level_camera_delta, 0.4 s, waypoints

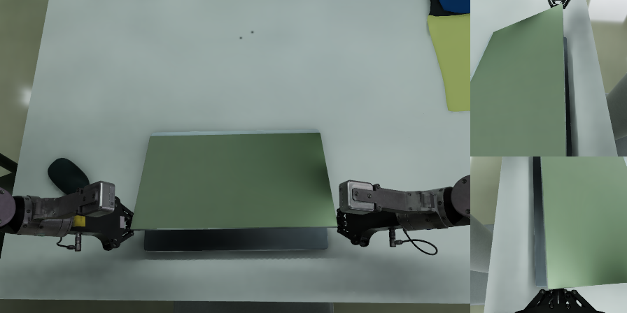R 145 770 147, -68 73 4, 6 0 100, 0. L -204 773 145, 68 73 6, 10 -1 -100, 0. Camera 864, -4 94 34, 100 4 0

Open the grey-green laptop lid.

R497474512501503506500 L504472512501497493500
